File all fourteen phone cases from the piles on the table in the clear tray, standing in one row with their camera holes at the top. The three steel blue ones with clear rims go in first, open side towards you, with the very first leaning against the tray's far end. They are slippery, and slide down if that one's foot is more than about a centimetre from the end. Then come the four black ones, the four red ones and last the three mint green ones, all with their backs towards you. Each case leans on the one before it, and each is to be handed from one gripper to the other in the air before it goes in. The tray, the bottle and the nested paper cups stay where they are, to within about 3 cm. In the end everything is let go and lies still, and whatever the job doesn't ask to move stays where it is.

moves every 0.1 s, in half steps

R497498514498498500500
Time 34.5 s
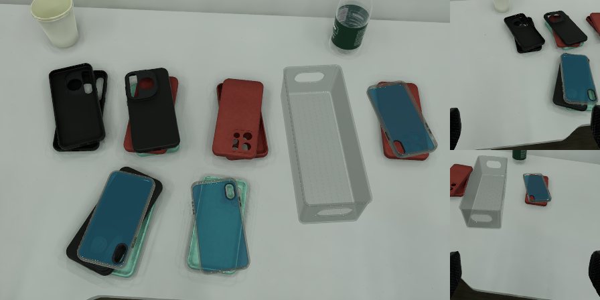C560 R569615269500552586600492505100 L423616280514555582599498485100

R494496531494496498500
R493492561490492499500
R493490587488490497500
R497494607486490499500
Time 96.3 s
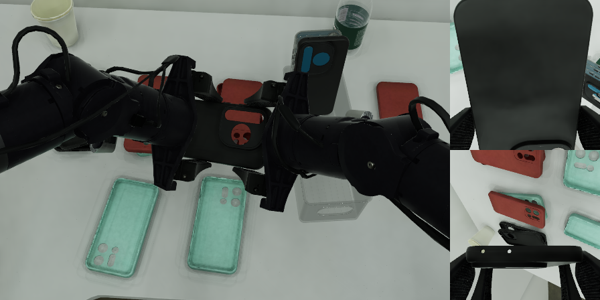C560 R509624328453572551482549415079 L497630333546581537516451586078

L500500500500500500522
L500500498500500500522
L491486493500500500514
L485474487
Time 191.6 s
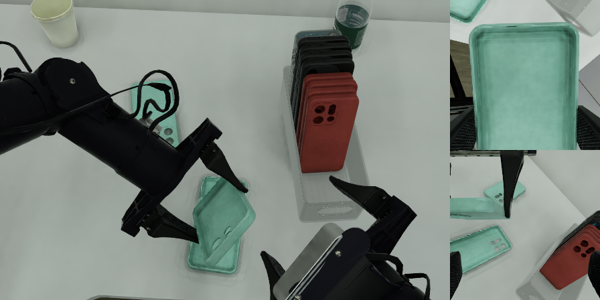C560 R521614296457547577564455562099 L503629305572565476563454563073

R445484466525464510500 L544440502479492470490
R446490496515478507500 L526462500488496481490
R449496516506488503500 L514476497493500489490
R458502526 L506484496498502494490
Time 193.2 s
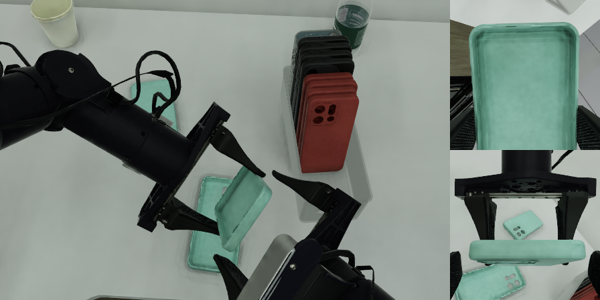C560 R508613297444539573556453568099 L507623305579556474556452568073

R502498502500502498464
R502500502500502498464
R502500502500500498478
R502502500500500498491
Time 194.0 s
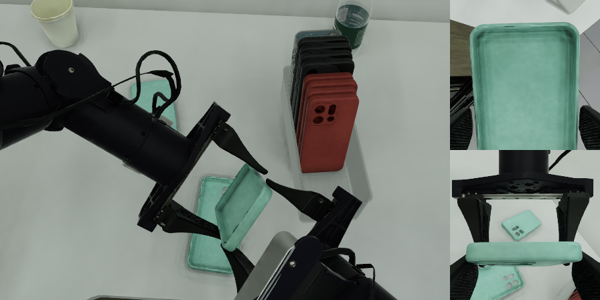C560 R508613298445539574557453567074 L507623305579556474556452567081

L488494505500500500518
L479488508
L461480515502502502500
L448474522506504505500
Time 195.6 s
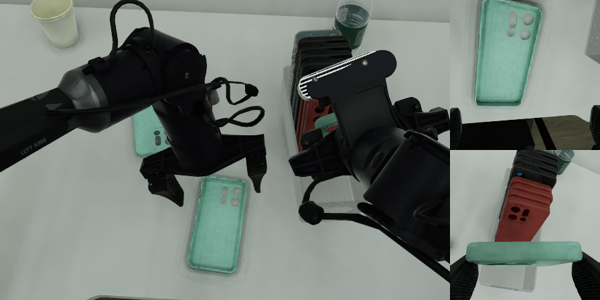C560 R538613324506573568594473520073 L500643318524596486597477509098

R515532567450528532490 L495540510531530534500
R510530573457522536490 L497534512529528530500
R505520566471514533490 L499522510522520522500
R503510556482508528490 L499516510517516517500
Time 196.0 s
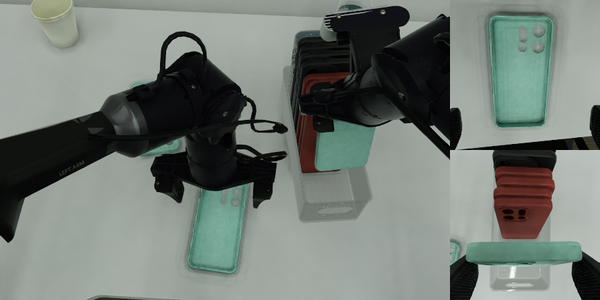C560 R542620335502589545599493508073 L500649319506600497599494490098

R497500534493504517490 L498508506511510509500
R496492520499500510490 L498504504508504505500
R495488510502498506490 L500502504504502502500
R497486510504498504490
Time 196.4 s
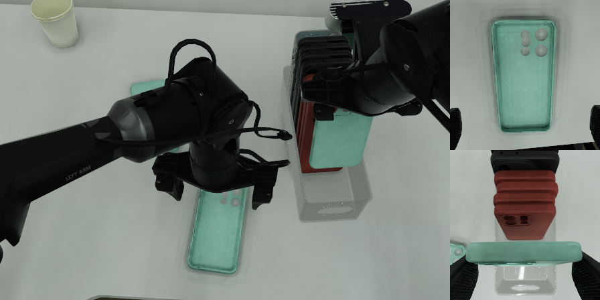C560 R542621338498592540600500506073 L500650319503600500599497487098

R497486510504498504490
R497488510506498503490
R499490508
R498492506
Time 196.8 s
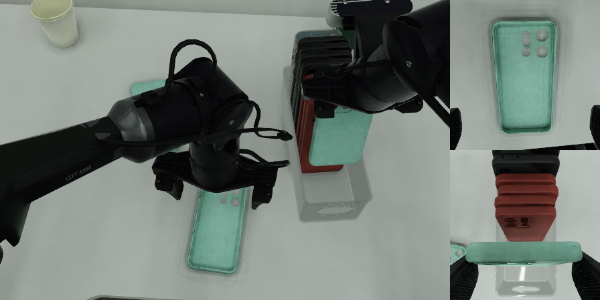C560 R542620338497591540600500506073 L500650320502600501599498486098

R498494506
R498494504
R498496502
hold
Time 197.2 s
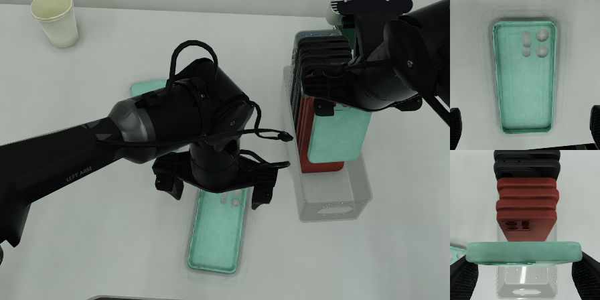C560 R541620339497591541600501507073 L500650320502600501599498486098

hold
hold
hold
R502512500 L500508498
R502528502 L500516498
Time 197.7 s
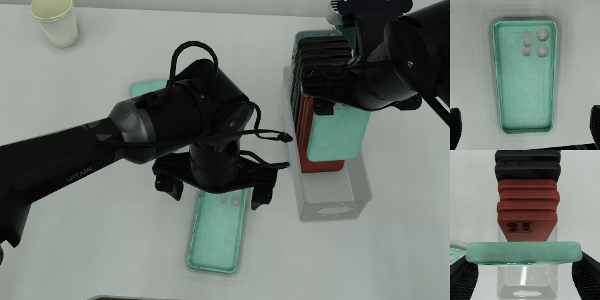C560 R541620339496591542600501507073 L499651319502600501599498486098

R502552504 L502532498
R504568504 L504544498
R504576504 L504556498
R502576506 L504558498502500500500
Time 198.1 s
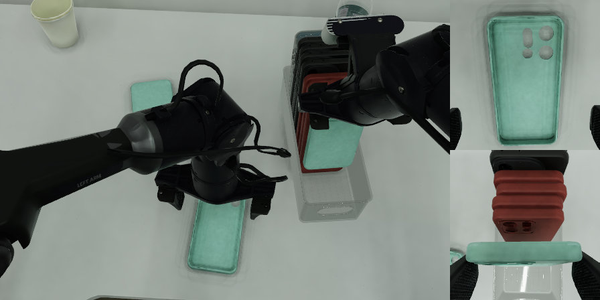C560 R541629340495590543600502508073 L499658319501600501599499486098

R502558504 L502542500
R504550506 L502536500
R504546506 L502532502
R504542506 L502528502
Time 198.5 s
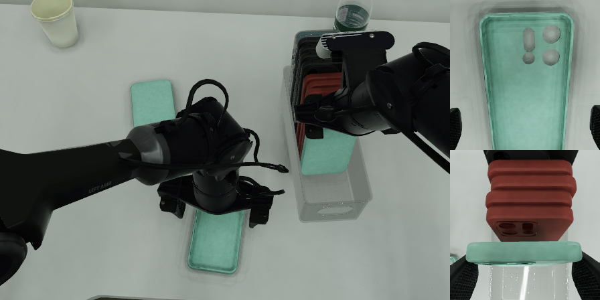C560 R541635341495590543600502508073 L499665318501600501599499486098

R506540505496502496490 L502526502
R506536505494502497490 L502522502
R506534503494502497490 L502520502
R504530506494502497490 L502518502
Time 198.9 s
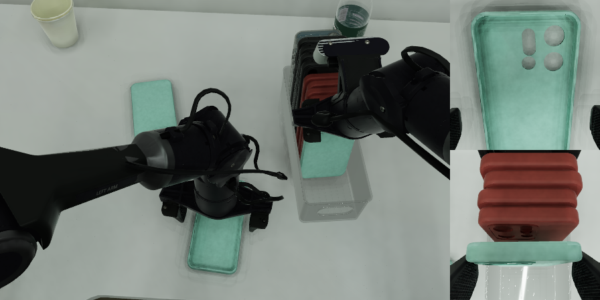C560 R541638342495590542600502507073 L499668318501600501599499486098

R505526508494502497490 L502518502
R505520508494502498490 L500514502
R503514510 L500512502
R503512508494502498490 L500512502
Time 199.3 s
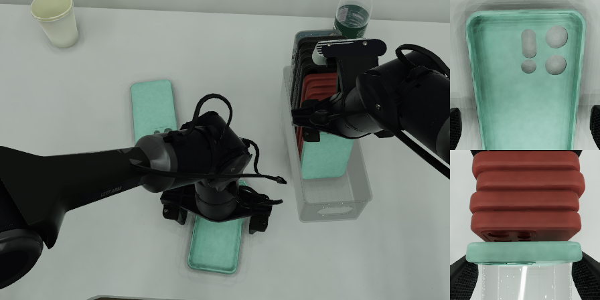C560 R541641343496591541600501507073 L500671318501600502599499486098

R502512504 L500508502
R502512500 L500506502
R502512498
R502512498
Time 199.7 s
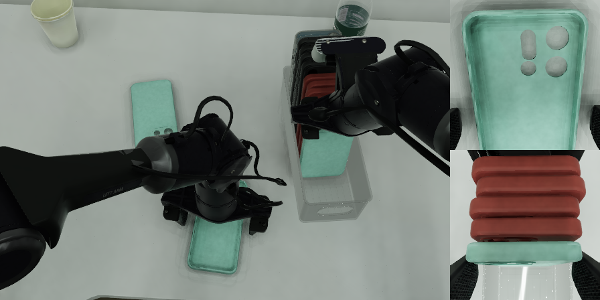C560 R541641344496591541600501506073 L500672318501600502599499486098

R502512498
R502508498
R502504498
R502502498
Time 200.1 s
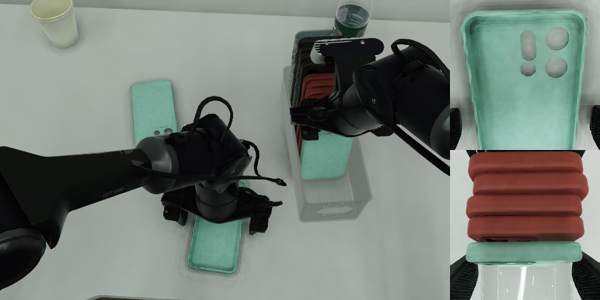C560 R541642344497592539600501506073 L500672318501600502599499486098

hold
hold
R502502498500500500527 L498500500498500502464
R502502498500500500527 L498500500498500502464
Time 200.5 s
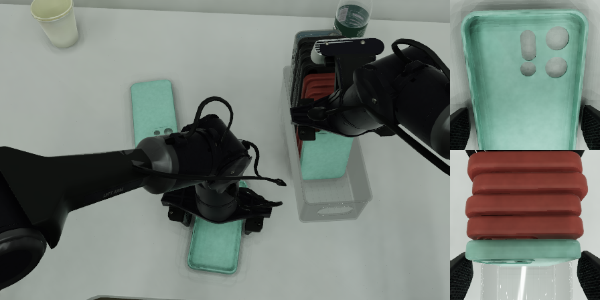C560 R541642344497592539600501506090 L500672318501600502599499486079

R500502498500500500518 L498498500500500500478
L502496502500500500490
L502496502500500500490
L500496502500500500490
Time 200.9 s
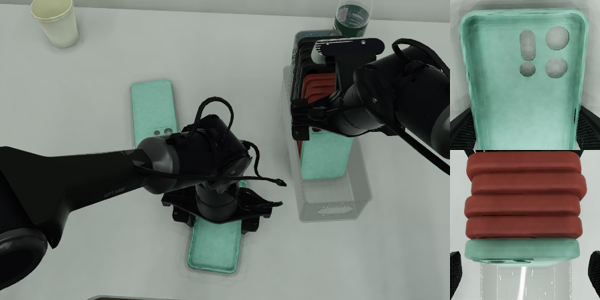C560 R542642344497592539600501506099 L500672318501600502599499486073

hold
R501486492 L500478502
R501470486 L500460502
R495452468498488500500 L493434509514508495490
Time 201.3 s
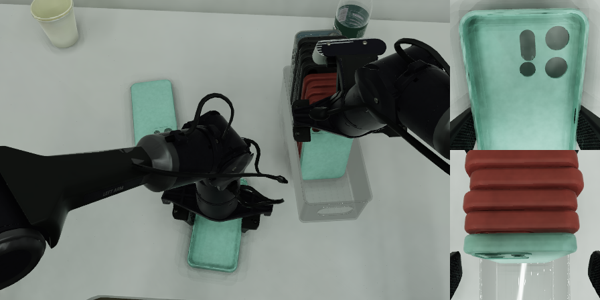C560 R542640342497593538600500506099 L500669319501600502599499486073

R486438457496478500500 L489412517529516490490
R472448448492460503500 L485410517545528484490
R461462445490448505500 L489420515554538478490
R454470448495436506500 L496432504556546473490
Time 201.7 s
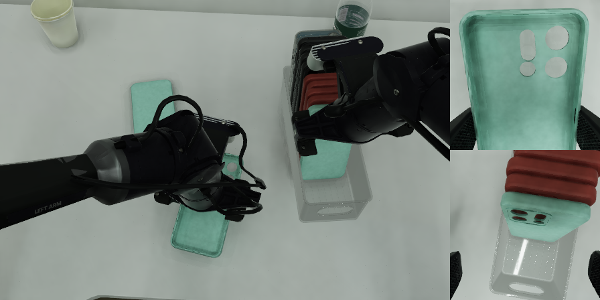C560 R538634334488594531596503527099 L496656321510597524596497472073

R449472446497432508500 L502436498556552469490
R449472446499430512500 L510440499554556468490
R449474444501430514500 L516444503552558468490
R449472446505430518500 L520448502550560468490
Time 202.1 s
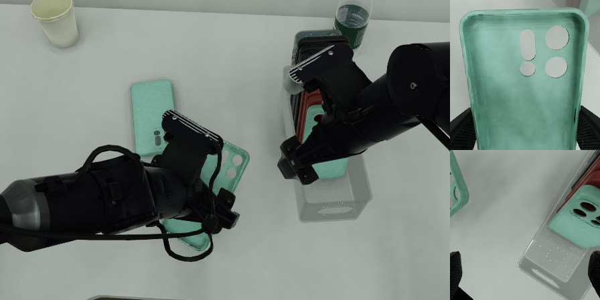C560 R531631327473594523581509558099 L496648321532585541585494447073

R450468448510432519500 L520450502548562468490
R450462450514432521500 L518452497546562468490
R450458450518432523500 L517452489544564468490
R450454450522432526500 L512450477543562466490
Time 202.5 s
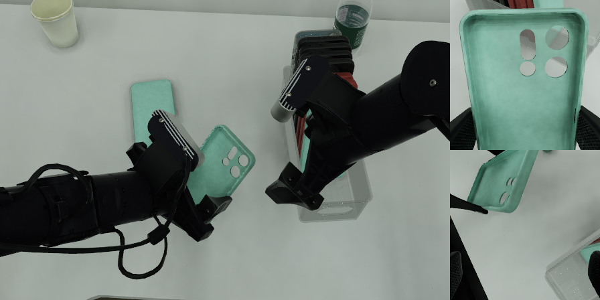C560 R522626318453587514548512587099 L498642322562565544558499419073

R450452452526434528500 L509448465541562467490
R450448456531438530500 L502446454541560465490
R450446456533440529500 L496444448539558463490
R453446460534444529500 L491442443537552463490
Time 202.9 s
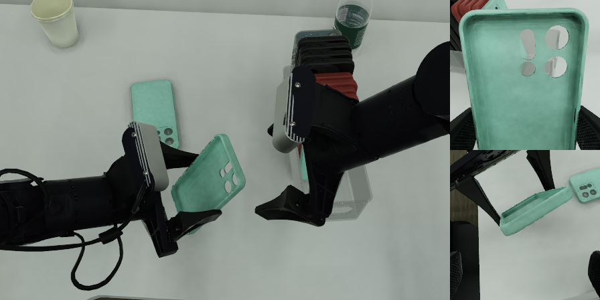C560 R515620313438578509518503598099 L497636317582546533534508406073

R453446462537446531500 L487442443533546463490
R449456466536452529500 L488450451526534470490
R445464468534458529500 L489458459520526474490
R444490478522474520500 L492472475511514483490
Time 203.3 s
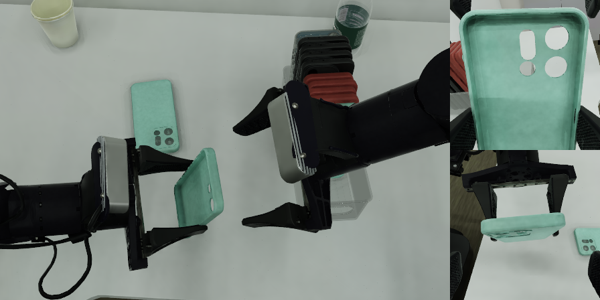C560 R507614309425566504492485599099 L495629310594528521516518403073

R443510487513486511500 L497482482505508490490
R452522496504496504500 L499490490502504494490
R460526501 L499492492
R474518502 L499492492
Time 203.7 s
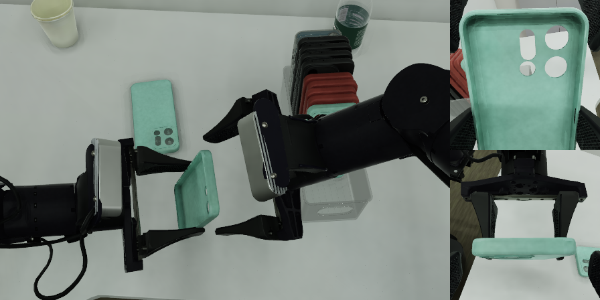C560 R500616307422563503486479597099 L495627309595525519514520403073

R486508499 L499492492
R492504499 L502494494
R494502498 L500496496
R494502498
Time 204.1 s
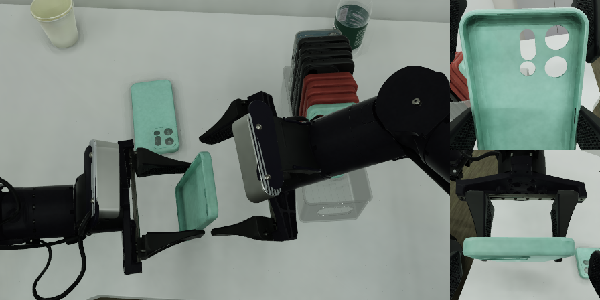C560 R498617307422563503487479597099 L495627308596523518513519403073

R494502498
R496502498
hold
hold
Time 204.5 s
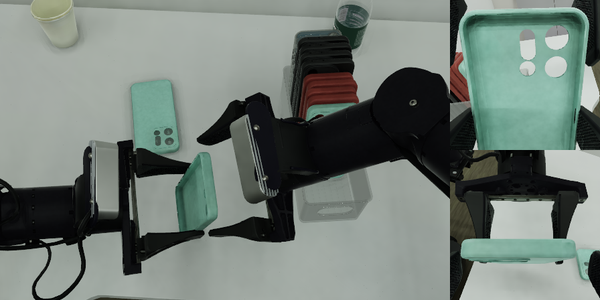C560 R498617307422563503487479597099 L495627308596523517513519403073

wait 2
R498498496
R495496492498500502500
R497496492
R500496496
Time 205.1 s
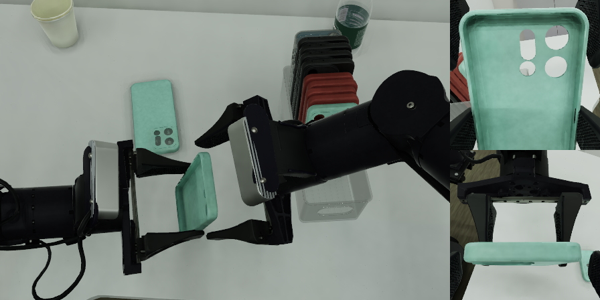C560 R497617306422562502486480597099 L495627308596523518513520403073

R500496498500502500464
R500494498502500500464
R500494498502500500478
R502494500502500500491
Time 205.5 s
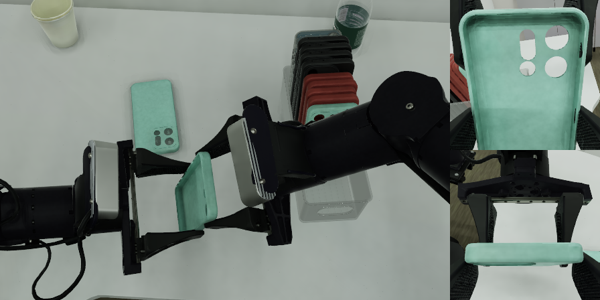C560 R497617306422562502486480597074 L495627308596523518513519403073

R502494500502500500491
R502494500500500500491
R502494500 L500500500500500500527
R502496500 L500500500500500500527
R500496498 L484496497500500500518
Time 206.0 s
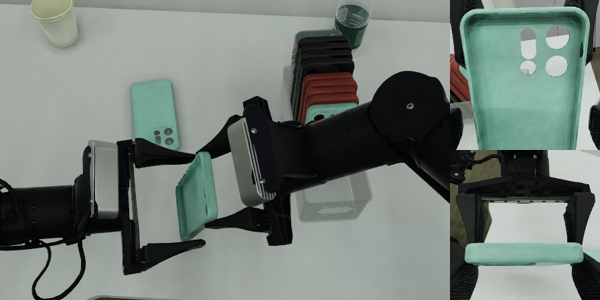C560 R497617306422562502487480597074 L495626308596523518514520403097

L469492494
L454498506499494508500
L447506516493486517500
R504496506496504498490 L459520543486472525500
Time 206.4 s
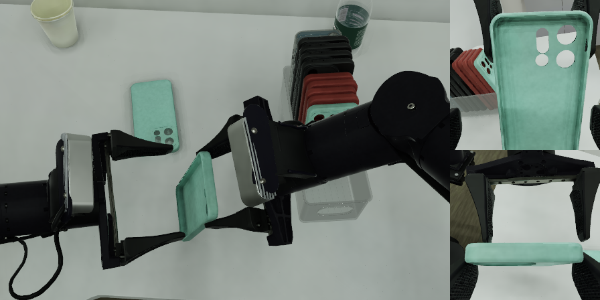C560 R497617306422562502487480597074 L488624311594526523518520404098

R509494511494508495490 L475534568483460534500
R520492520485518489490 L485532584481450534500
R528492528479528484490 L487522585481446532500
R539494537472538480490 L485510582480440526500
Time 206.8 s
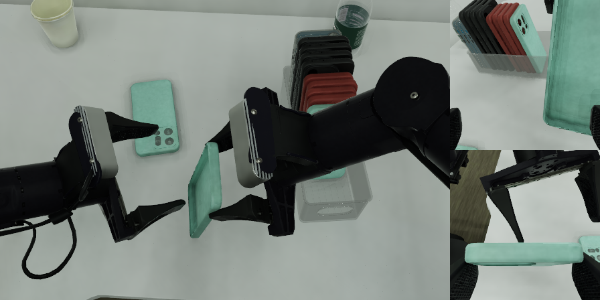C560 R500616309426568504496489599074 L485629322579544542539516409098

R548496544470544476490 L482504578480438522500
R554500548470550476490 L475498582479434518500
R558506549470556474490 L467494589479430514500
R562512549472560476490 L462496595477428512500
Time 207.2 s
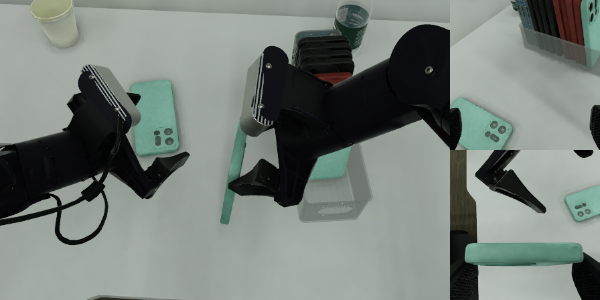C560 R508614316438578512523503597073 L481627336556556562567513427098

R564514551474564476490 L460504596473428512500
R566518551476566478490 L459512588469430511500
R569518553478568480490 L459518582467432509500
R569518553482570481490 L462528571463434509500
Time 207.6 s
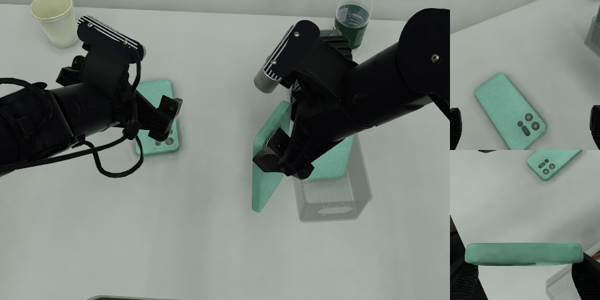C560 R518615322455587521557509582073 L475628352527568568590507458098

R570518550484572481490 L465536563459436509500
R570516548489572483490 L468548553454440506500
R572516548491574485490 L472556546448442502500
R572516546495574488490 L477566538444448501500
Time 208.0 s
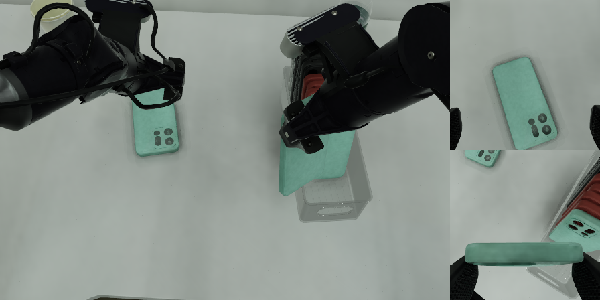C560 R529616329474592530585507552073 L472635362506583555599501489098

R572516546499574488490 L482574530440454497500
R566516543503566490490 L490574519441464495500
R557514539505560494490 L495572512445472492500
R543510535508546495490 L498556504457482493500
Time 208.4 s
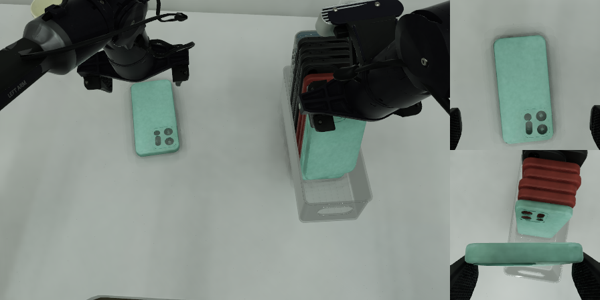C560 R538618333490593536598502521073 L471645366501595531599496509098

R530510528508534497490 L500542500465488495500
R518512521506518498490 L498524496480494498500
R509512513502508498490 L496512494488498501500
R503514510 L496506494494500502500
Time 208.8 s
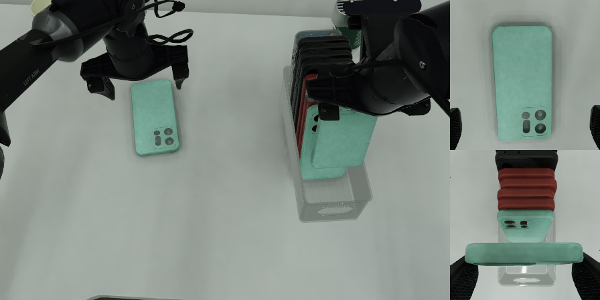C560 R542617335496592540600501507073 L471650367503598519599494516098

R501514508 L496504496496502504500
R503512508 L494506497
R503512508 L494506497
R501510508 L496504496
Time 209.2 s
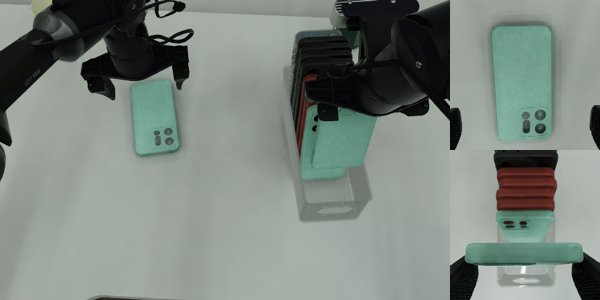C560 R542618336497592539600501506073 L471650367503598519599494515098

R500506506 L496502498
R502504502
hold
hold
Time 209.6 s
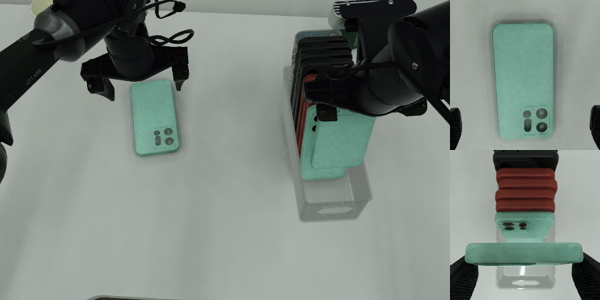C560 R542619336497592540600500507073 L470650367502598518599495515098

hold
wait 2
R500514502 L500508500498500500500
R500530502 L502516502496500500500
R500550504 L502532502494498502500
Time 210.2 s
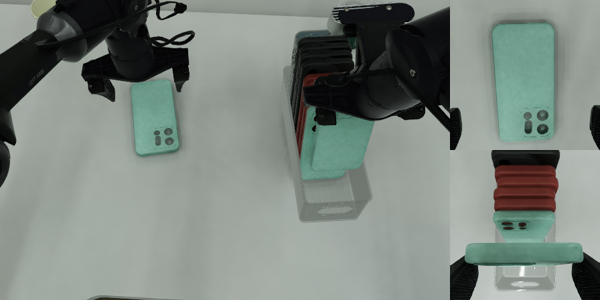C560 R542622336497592540600500507073 L470652367502599517599496515098

R498566506 L504544502492498505500
R499570508 L504554502490498505500
R498566506 L502558500490498505500
R498542506502502500490 L502540500492498503500
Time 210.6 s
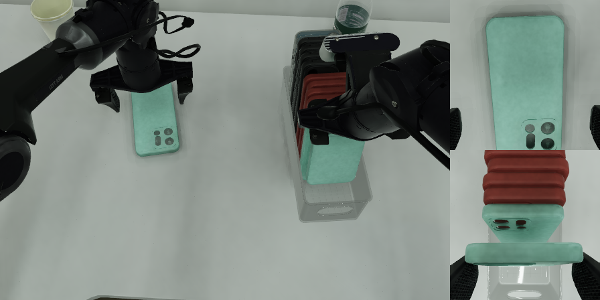C560 R542633337497592539600500507073 L471661367499599512599499515098

R499534508 L502536500
R499532508 L502530502
R497528506 L502526502
R497526506 L502528502
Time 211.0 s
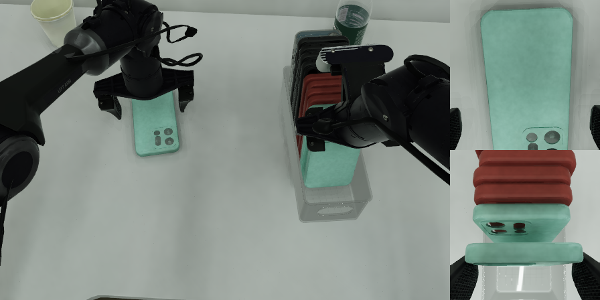C560 R542638338498592540600499506073 L471665367498600510599501515098

R497522508 L500528502
R498518506 L500526502
R499516508498500500490 L500524502
R499514510 L500522502
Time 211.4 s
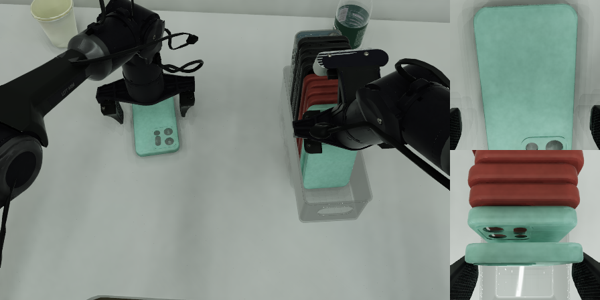C560 R542641339498592540600499506073 L471668367498600509599501515098

R499510508496500500490 L500518502
R497502510 L500518502
R497502510496500502490 L500518502
R497502508 L500514500
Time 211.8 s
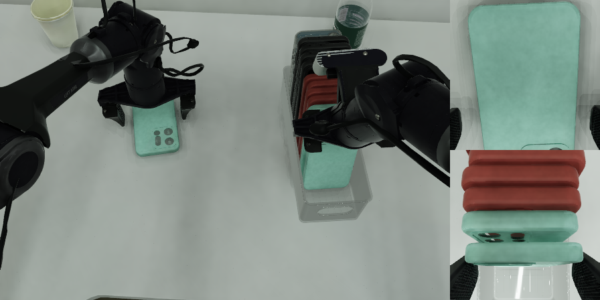C560 R542642340498592538600499506074 L471670367498600509599501514098

R497500506 L500510500
R496500504 L500506500
R496500504 L500506502
R496500504 L500506502
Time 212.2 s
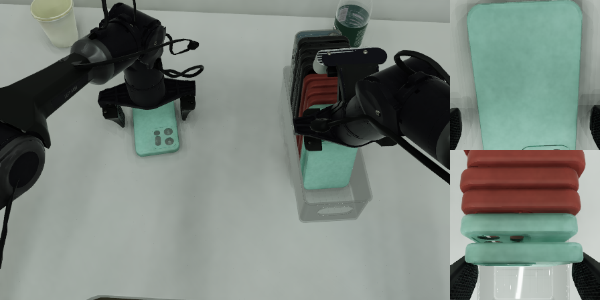C560 R542642340498593538600500506074 L471671367498600509599500515098

R496500502 L500506502
R496500502 L500504500
hold
hold
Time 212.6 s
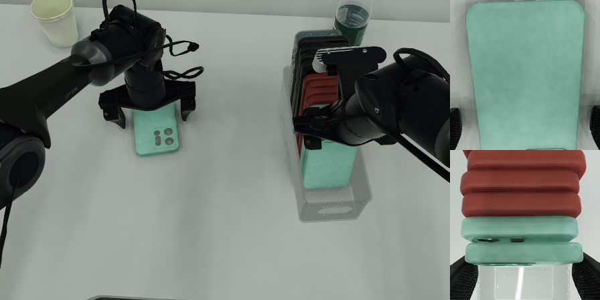C560 R542642340498593537600500506074 L471672367498600510599500516098

hold
hold
R498500500500500500527 L500500500500500500464
R498500500500500500527 L500500500500500500464
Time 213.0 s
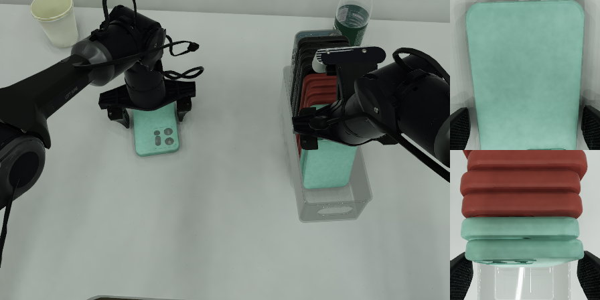C560 R542643340498593537600500506090 L471672367498600510599500516079

R500500500500500500518 L500500500500500500478
R500496500 L500500500500500502490
R500496500 L500498500500500500490
L500498500500500500490
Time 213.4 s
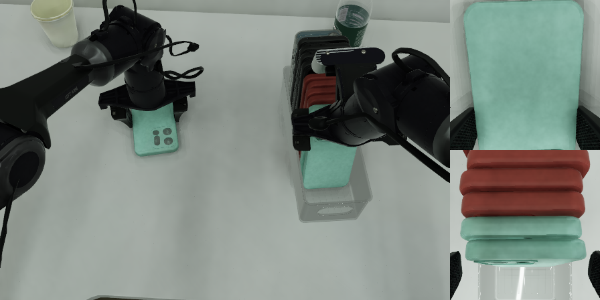C560 R542643340498593537600500506099 L471672367498599510599500516073

hold
R500482494 L500482500
R501468488 L500466500
R498448480500508504500 L515444493501490492490
R494434472499516510500 L531426485505480484490
R482444475496532520500 L548424476508462471490
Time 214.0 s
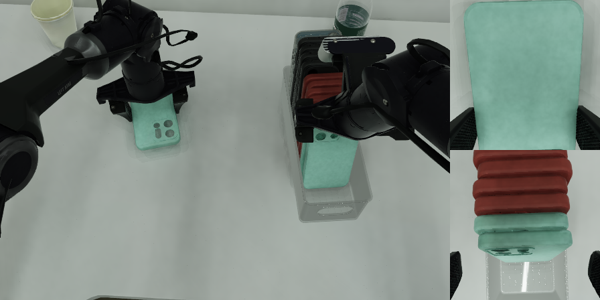C560 R542635339497592538600503501099 L472665367501599512597496523073

R470460482494546531500 L565434463505454463490
R465474487491554535500 L575446456503448458490
R463480491489558537500 L577450456502446456490
R461482491487558537500 L571450456500442454490
